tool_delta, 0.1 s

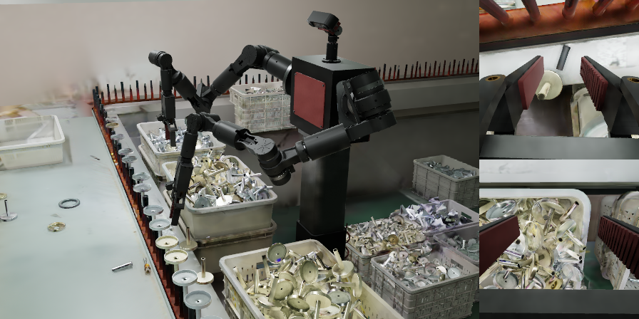R -296 711 2148, 2 100 2, -34 -1 94, 86. L -232 831 1669, -22 97 -4, -22 -1 98, 45. Camera 935, 0 34 94, 100 0 0

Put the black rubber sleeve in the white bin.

R500500500 L498501503500500500502
